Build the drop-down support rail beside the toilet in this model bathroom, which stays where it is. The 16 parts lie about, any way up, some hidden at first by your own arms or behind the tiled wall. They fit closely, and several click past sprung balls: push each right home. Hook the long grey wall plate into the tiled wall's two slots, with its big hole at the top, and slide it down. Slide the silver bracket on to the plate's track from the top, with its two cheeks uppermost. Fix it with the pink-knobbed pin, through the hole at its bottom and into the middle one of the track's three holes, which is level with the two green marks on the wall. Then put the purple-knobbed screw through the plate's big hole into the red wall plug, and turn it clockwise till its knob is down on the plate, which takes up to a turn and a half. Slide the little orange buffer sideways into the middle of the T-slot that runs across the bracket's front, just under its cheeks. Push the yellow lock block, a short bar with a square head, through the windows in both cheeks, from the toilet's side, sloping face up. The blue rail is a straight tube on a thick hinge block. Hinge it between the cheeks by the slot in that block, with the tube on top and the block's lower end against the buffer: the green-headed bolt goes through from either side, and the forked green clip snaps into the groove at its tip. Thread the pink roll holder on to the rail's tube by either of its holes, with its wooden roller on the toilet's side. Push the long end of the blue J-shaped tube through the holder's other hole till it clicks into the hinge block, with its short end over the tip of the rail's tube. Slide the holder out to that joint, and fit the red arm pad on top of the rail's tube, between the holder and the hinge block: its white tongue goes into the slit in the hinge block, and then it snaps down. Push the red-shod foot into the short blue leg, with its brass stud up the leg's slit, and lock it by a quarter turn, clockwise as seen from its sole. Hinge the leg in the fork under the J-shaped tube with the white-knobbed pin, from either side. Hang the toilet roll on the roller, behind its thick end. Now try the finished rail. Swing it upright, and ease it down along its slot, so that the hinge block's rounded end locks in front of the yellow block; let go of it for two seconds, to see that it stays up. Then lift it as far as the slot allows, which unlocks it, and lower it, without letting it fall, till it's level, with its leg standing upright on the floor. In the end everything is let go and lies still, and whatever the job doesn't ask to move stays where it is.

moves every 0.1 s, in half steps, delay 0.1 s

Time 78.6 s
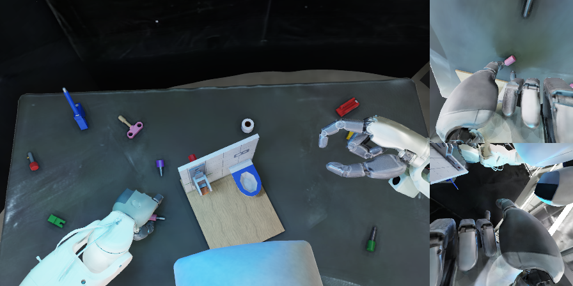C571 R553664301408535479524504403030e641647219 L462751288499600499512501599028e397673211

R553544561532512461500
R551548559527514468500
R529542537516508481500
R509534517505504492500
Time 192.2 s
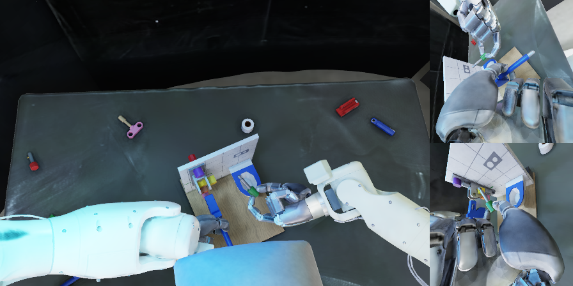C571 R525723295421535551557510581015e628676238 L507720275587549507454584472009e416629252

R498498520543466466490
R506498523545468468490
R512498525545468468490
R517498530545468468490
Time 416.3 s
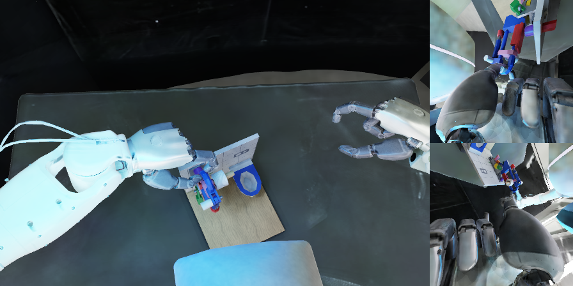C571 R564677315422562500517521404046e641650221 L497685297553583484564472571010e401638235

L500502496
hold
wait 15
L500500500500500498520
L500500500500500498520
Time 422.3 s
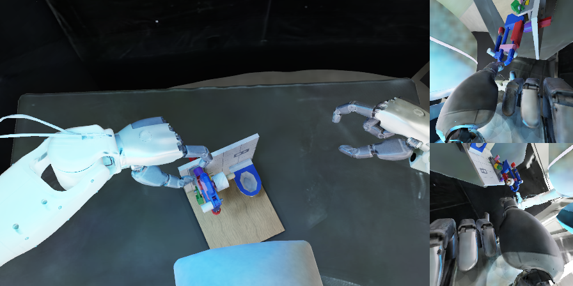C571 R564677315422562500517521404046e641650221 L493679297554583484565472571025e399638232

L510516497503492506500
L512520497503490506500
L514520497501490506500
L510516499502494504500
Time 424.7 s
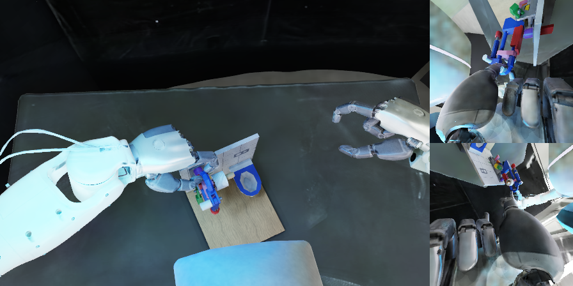C571 R564677315422562500517521404046e641650221 L497685297549586488560476576010e400638233

L500488502
L500488500
L500488500
L500490500
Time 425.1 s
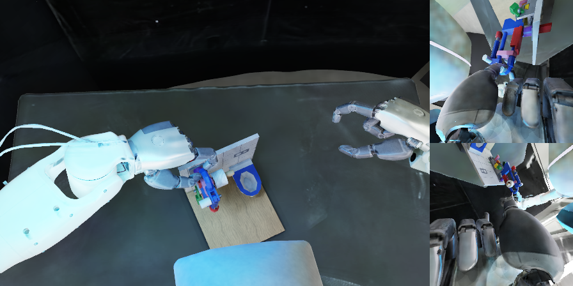C571 R564677315422562500517521404046e641650221 L497683298549586488560477577010e400637233

L502494500
hold
hold
hold
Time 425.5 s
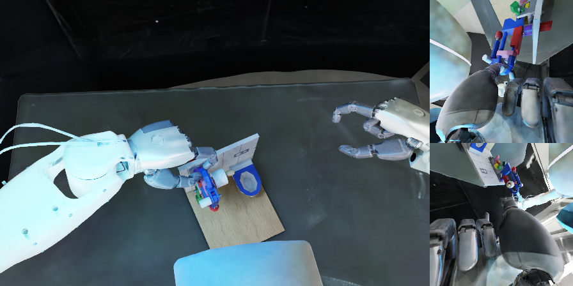C571 R564677315422562500517521404046e641650221 L497682298549586488560477576010e400637233

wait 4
L502500496502500500492
L503502492
L506502482506504497492
L510504473510506495492
L513506465513508493492
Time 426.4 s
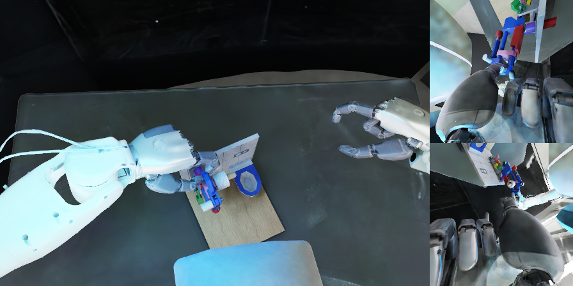C571 R564677315422562500517521404046e641650221 L498682295550586491561473574010e399638231

L513508463513508493492
L513512463512508495492
L513514463512510495492
L513516463512510495492
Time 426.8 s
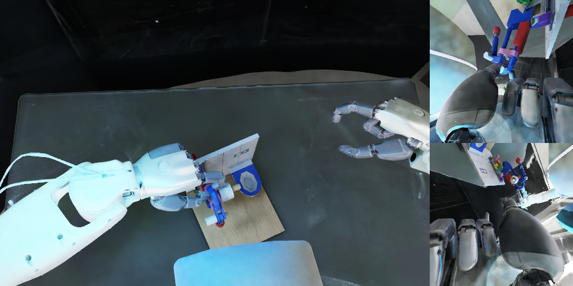C571 R564677315422562500517521404046e641650221 L501684287553584496564463567010e397640228

L513518463510510495492
L513520467510510497492
L513522467512512499492
L513524467510512499492
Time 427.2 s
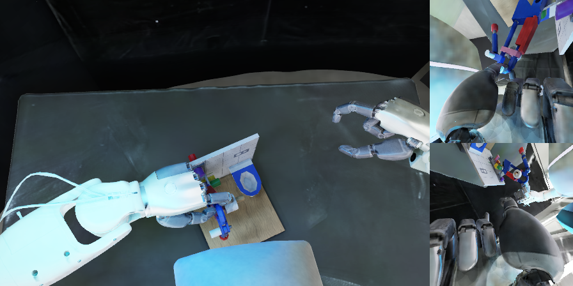C571 R564677315422562500517521404046e641650221 L504688280556583499568455558010e397642226

L513526469510510499492
L510524475508510501492
L508520479506508501492
L505516484504506500492
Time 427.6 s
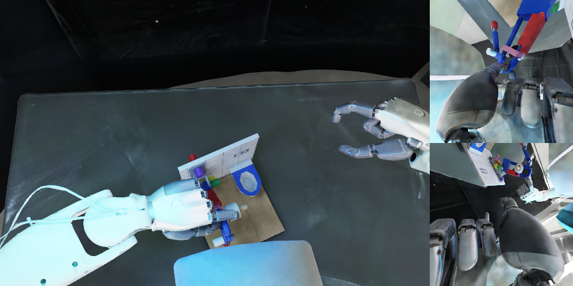C571 R564677315422562500517521404046e641650221 L507692274556583501572451549010e397643227

L503510490
L501506494
L500504496
hold
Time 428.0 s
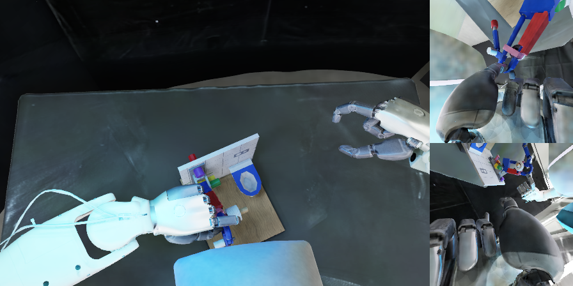C571 R564677315422562500517521404046e641650221 L507694273556583502572450547010e397644227

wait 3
L500504496502502500492
L503506494
L507516487504504500492
L508524481508508499492
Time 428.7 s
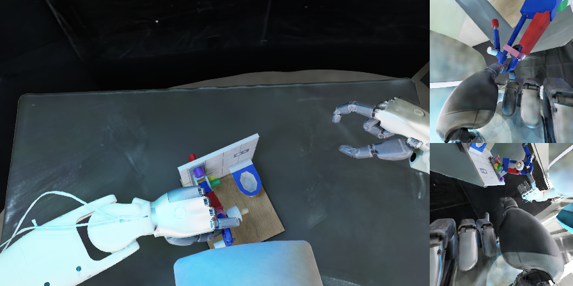C571 R564677315422562500517521404046e641650221 L508695272556583502573449546010e397644228

L508530479512508499492
L510534477512508499492
L508538479512510499492
L508540481512512499492
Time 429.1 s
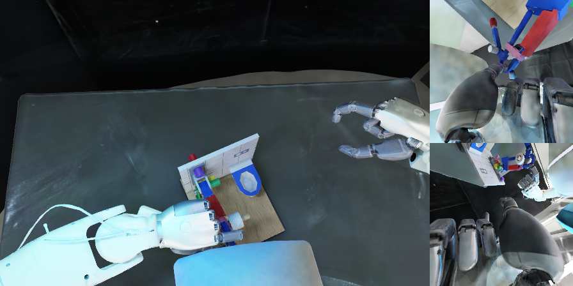C571 R564677315422562500517521404046e641650221 L509702267557582506575445537010e398646230

L508540483510512501492
L505540484510512503492
L503538486510512505492
L503536490507512507492
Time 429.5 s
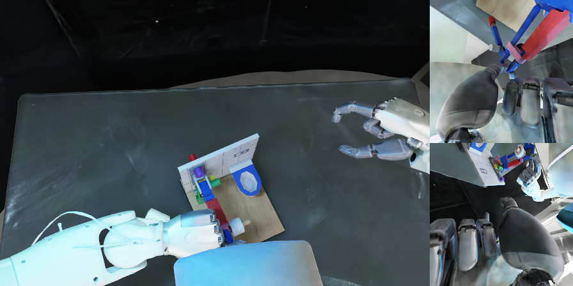C571 R564677315422562500517521404046e641650221 L511710264556582507579444525010e400648234

L503532492506510505492
L503528494506508505492
L502522496504508504492
L500518496504506504492
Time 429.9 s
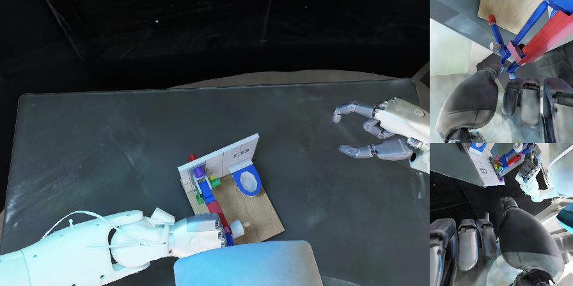C571 R564677315422562500517521404046e641650221 L511716263554584507582446517010e402649238

L500512496
L500508498502502500492
L500504498
Le505492507
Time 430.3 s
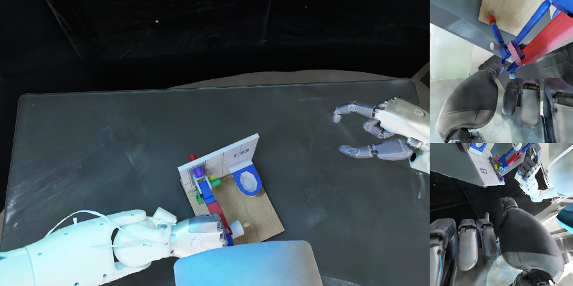C571 R564677315422562500517521404046e641650221 L511718263553585508583447515010e403649239

Le503490506
hold
hold
hold
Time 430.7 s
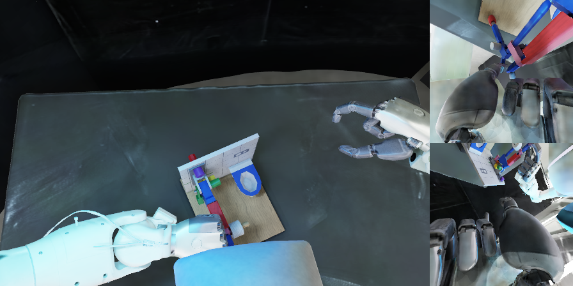C571 R564677315422562500517521404046e641650221 L511718263553585508583447515010e403648240

hold
L500502500502500498492
L500504500505498494492
L500504502507496495492
L500506502507496495492
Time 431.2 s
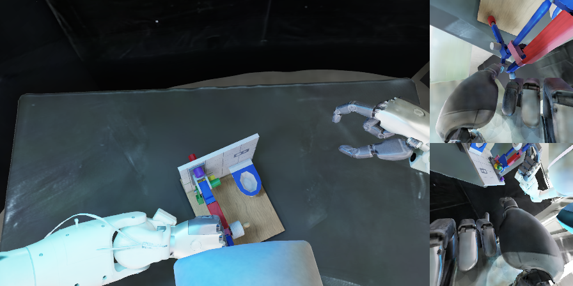C571 R564677315422562500517521404046e641650221 L511719262555583510582445514010e403649240

L500504502507496493492
L500504502507496493492
L500504504500498498492
hold
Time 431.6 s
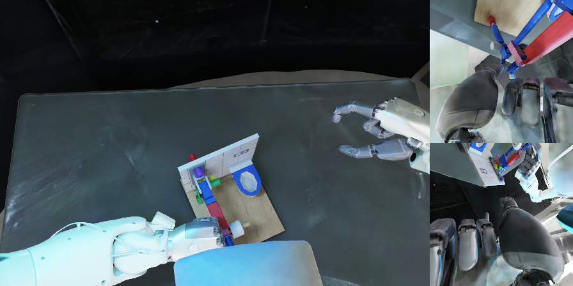C571 R564677315422562500517521404046e641650221 L511720262558581513579441514010e403649240

Le513478517
Le513478517
hold
hold
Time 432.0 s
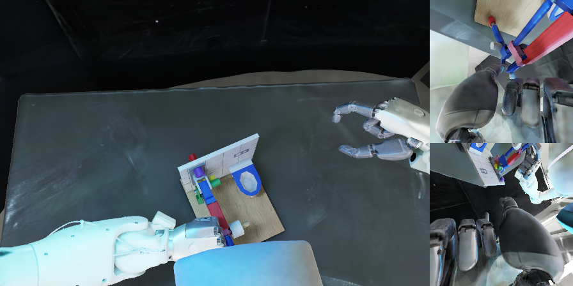C571 R564677315422562500517521404046e641650221 L512720262558581513580441514010e405646243

hold
hold
hold
L500500500502500500520
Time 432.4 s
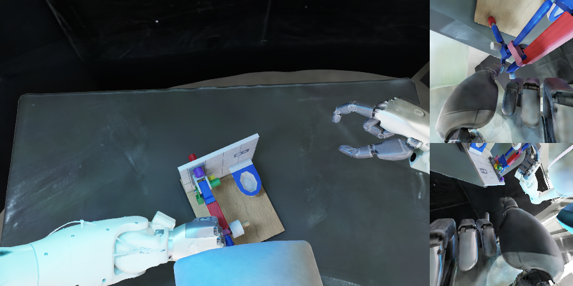C571 R564677315422562500517521404046e641650221 L511720262557581514580441514010e405646243

L500500500502500500520
L500500500500500500514
hold
hold
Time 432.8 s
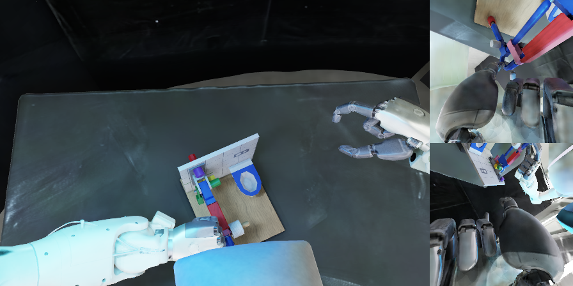C571 R564677315422562500517521404046e641650221 L511720263557581514580441514025e405645243

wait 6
L494492499
L490484497
L480472496
L472466494
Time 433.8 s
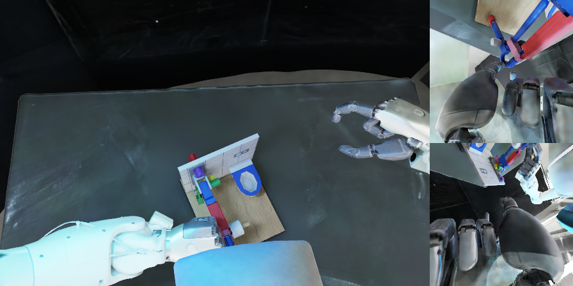C571 R564677315422562500517521404046e641650221 L510718262557581514580441514025e403644240

L478464504500496500500
L483464515500494500500
L482448545494482499500
L482432573490472497500
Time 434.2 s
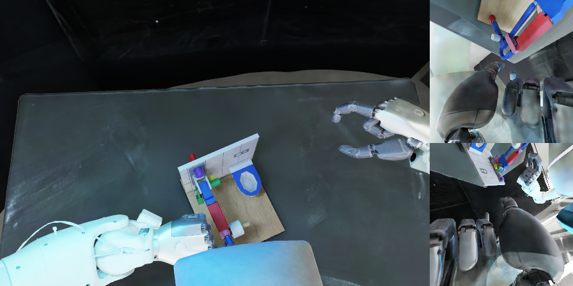C571 R564677315422562500517521404046e641650221 L505709265557581515579441518025e399641232

L474432588485464493500
L465438597481460492500
L454446594477460492500
L444450587475460490500
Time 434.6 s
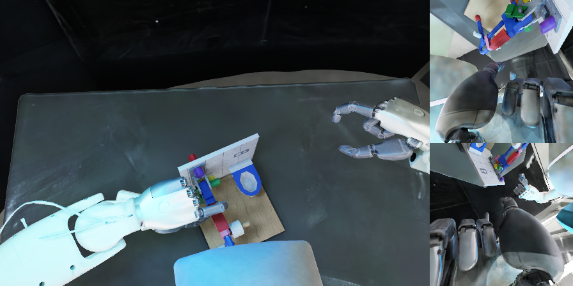C571 R564677315422562500517521404046e641650221 L499695284556580520567442546025e397638226

L435454579475462488500
L427456572473464486500
L420458561471464485500
L415458553471466485500
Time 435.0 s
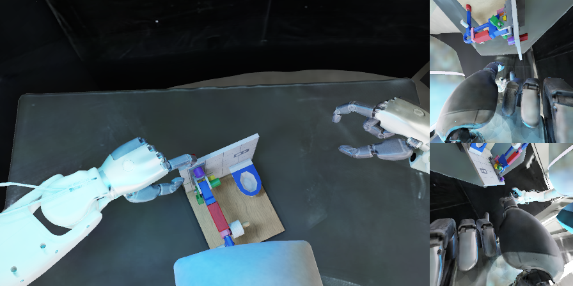C571 R564677315422562500517521404046e641650221 L485686300558579520544449574025e395639219

L412458542473470484500
L411458534473472484500
L412460524474476482500
L412462518474478480500
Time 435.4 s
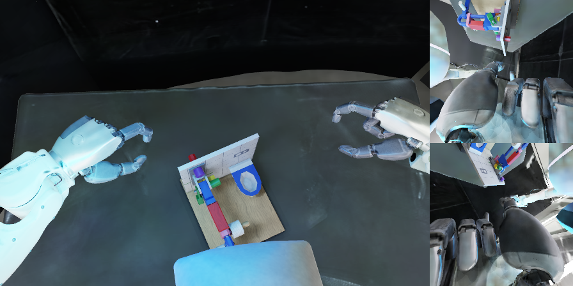C571 R564677315422562500517521404046e641650221 L466677309563576517520463591025e393643211

L425478511478482480500
L435494504481486482500
L462514501489492491500
L486526497
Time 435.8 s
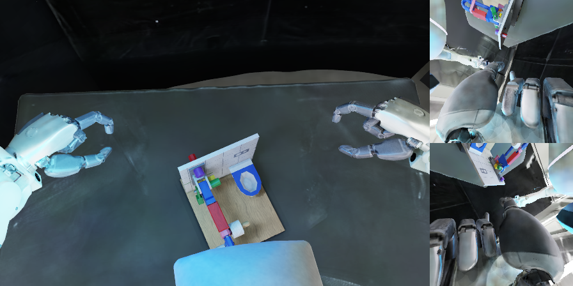C571 R564677315422562500517521404046e641650221 L451674311571569514504476597025e392647205

L496520498
L500506500
hold
hold
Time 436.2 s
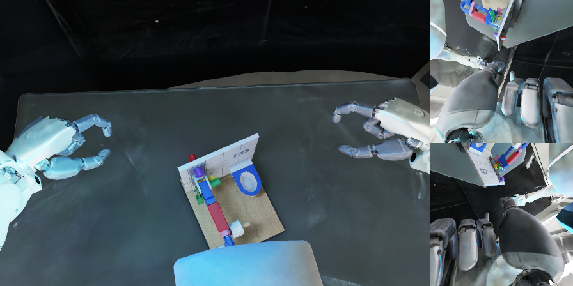C571 R564677315422562500517521404046e641650221 L450676311571569514504477597025e392647205

hold
hold
hold
hold
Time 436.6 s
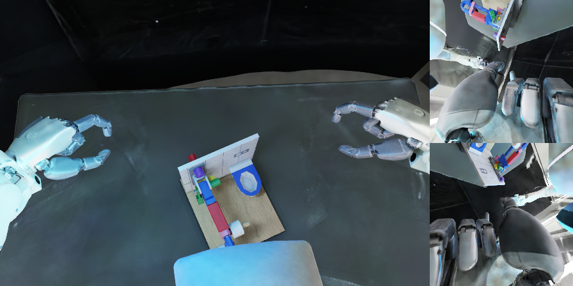C571 R564677315422562500517521404046e641650221 L450676311571569514504477597025e392647205

hold
hold
hold
hold
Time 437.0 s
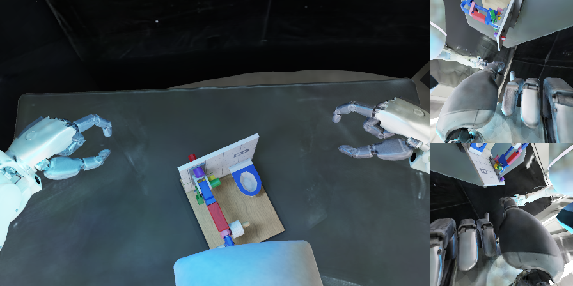C571 R564677315422562500517521404046e641650221 L450676311571569514504477597025e392647205

hold
hold
hold
hold
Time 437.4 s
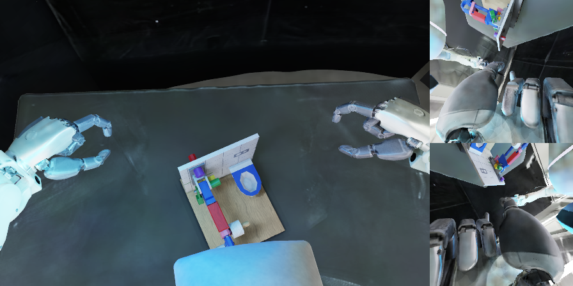C571 R564677315422562500517521404046e641650221 L450676311571569514504477597025e392647205

done
